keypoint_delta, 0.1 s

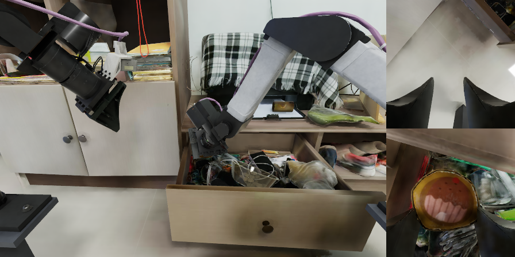R 31 374 616, -14 57 81, 98 -4 19, 63. L -203 178 454, 42 75 51, 66 13 -74, 39. Camera 289, -2 41 91, 100 4 0

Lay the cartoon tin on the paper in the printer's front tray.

R517445465537493512459497496 L500500500503501497497499503
